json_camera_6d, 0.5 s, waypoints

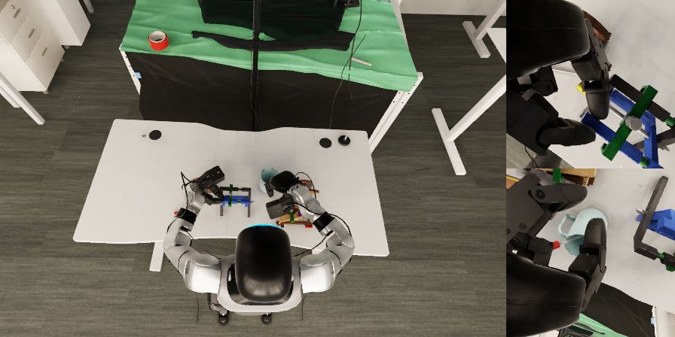R 81 106 1078, -10 55 83, -74 -60 31, 22, tips 3 68 130, 2 99 126, -44 44 62. L -120 118 1100, 62 67 40, 2 50 -87, 13, tips 18 -72 127, 17 -87 130, -33 -36 59. Camera 1129, 2 -50 -87
{"right": {"position": [0.081, 0.106, 1.078], "rotation": [-0.666, 0.582, -0.467, -0.739, -0.601, 0.305], "gripper": 0.022, "thumb": [0.003, 0.068, 0.130], "index": [0.002, 0.099, 0.126], "middle": [-0.044, 0.044, 0.062]}, "left": {"position": [-0.120, 0.118, 1.100], "rotation": [0.782, -0.547, -0.299, 0.017, 0.498, -0.867], "gripper": 0.013, "thumb": [0.018, -0.072, 0.127], "index": [0.017, -0.087, 0.130], "middle": [-0.033, -0.036, 0.059]}}

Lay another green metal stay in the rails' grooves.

{"right": {"position": [0.133, 0.126, 1.096], "rotation": [-0.660, 0.628, -0.412, -0.749, -0.588, 0.304], "gripper": 0.028, "thumb": [0.004, 0.069, 0.130], "index": [0.002, 0.098, 0.125], "middle": [-0.044, 0.044, 0.062]}, "left": {"position": [-0.121, 0.118, 1.100], "rotation": [0.784, -0.544, -0.299, 0.019, 0.501, -0.865], "gripper": 0.000, "thumb": [0.018, -0.072, 0.127], "index": [0.017, -0.088, 0.130], "middle": [-0.033, -0.036, 0.059]}}
